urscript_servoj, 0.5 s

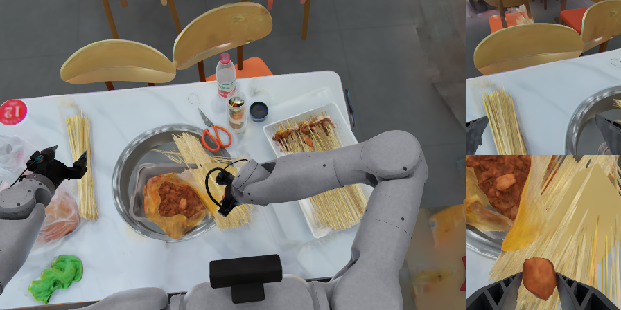R joints 1 -60 -32 -114 120 31 -34, 319 17 113, 15 27 -95, 77 -63 -6, 25. L joints 76 11 -44 -100 -88 1 -10, 457 430 233, 79 -20 -58, -25 -97 -2, 82. Camera 9 17 1285, 35 -2 -94, -10 -100 -1
servoj([0.0211, -1.0490, -0.5529, -1.9884, 2.0895, 0.5494, -0.5996]) # right
rq_move(178) # right
servoj([1.3329, 0.1934, -0.7665, -1.7502, -1.5401, 0.0224, -0.1697]) # left
rq_move(0) # left

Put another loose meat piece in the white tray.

servoj([0.0238, -0.7382, -0.6001, -2.1350, 2.0128, 0.5209, -0.6267]) # right
rq_move(190) # right
